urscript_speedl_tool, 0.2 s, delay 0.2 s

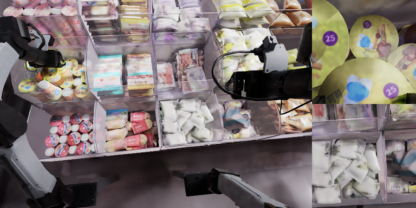R 272 349 213, -5 87 49, 100 2 6, 98. L -436 543 432, -1 89 46, 100 -1 3, 61. Camera 705, 4 92 40, 100 -4 0

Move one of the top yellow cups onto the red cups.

speedl(in_tool([0.000, 0.000, 0.000, 0.00, 0.00, 0.00]), a=5) # right
rq_move(0) # right
speedl(in_tool([0.065, 0.044, -0.110, 0.06, 0.04, -0.14]), a=5) # left
rq_move(126) # left
